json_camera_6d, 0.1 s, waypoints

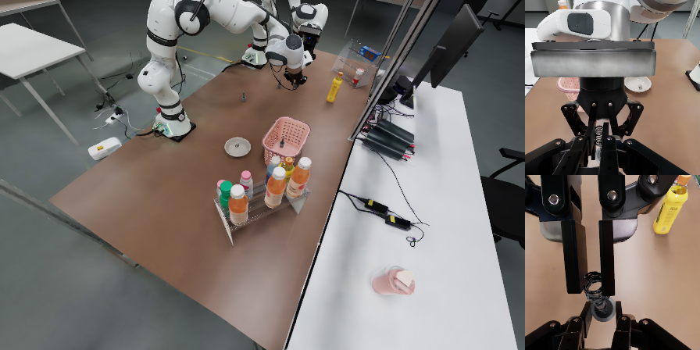R 200 -552 1196, 18 6 98, 91 37 -19, 32. L 214 -618 1129, -37 93 0, -91 -36 19, 13. Camera 876, 7 -59 -81
{"right": {"position": [0.200, -0.552, 1.196], "rotation": [0.375, -0.927, -0.006, 0.910, 0.369, -0.187], "gripper": 0.032}, "left": {"position": [0.214, -0.618, 1.129], "rotation": [-0.180, -0.069, -0.981, -0.912, -0.363, 0.193], "gripper": 0.013}}

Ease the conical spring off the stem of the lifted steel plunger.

{"right": {"position": [0.202, -0.553, 1.197], "rotation": [0.369, -0.929, -0.006, 0.913, 0.364, -0.185], "gripper": 0.000}, "left": {"position": [0.214, -0.620, 1.128], "rotation": [-0.165, -0.065, -0.984, -0.914, -0.364, 0.177], "gripper": 0.000}}
